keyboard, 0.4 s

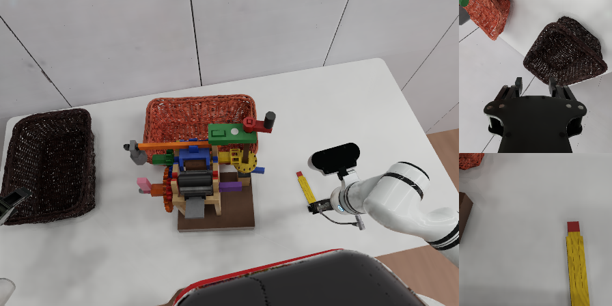R 222 739 231, -6 97 24, 95 -2 31, 35. L -373 525 165, 2 70 72, -70 52 -49, 41. Camera 792, 0 89 45, 100 0 0

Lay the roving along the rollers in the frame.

R> a1 f23 w8
